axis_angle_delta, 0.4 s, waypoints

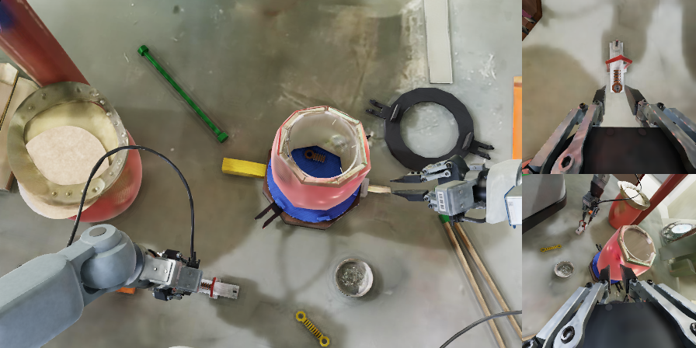R 376 -141 297, 1 74 -67, 81 38 44, 19. L 174 183 39, 0 -38 -92, -100 1 -1, 33. Camera 133 39 1247, 23 4 -97, 18 -98 0

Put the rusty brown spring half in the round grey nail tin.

right position: 0.0 0.0 0.0; gripper: 1.8
left position: -0.4 0.3 -0.9; rotation: 0.47 0.63 0.62 1.0; gripper: 0.0
